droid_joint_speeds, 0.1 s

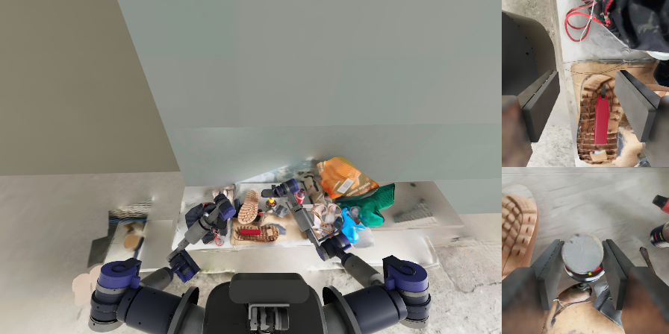R joints 141 -93 -101 -58 -3 81 25, 678 -115 134, 49 2 -87, 3 -100 0, 29. L joints 50 96 -58 -90 -21 124 -146, 430 167 170, 0 0 -100, 100 -1 0, 44. Camera -108 40 1339, 65 -1 -76, -1 -100 1

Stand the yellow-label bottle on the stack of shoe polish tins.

[0.01, 0.00, 0.01, -0.01, 0.01, 0.00, -0.01, 0.40, 0.00, 0.00, 0.00, 0.00, 0.00, 0.00, 0.00, 0.53]
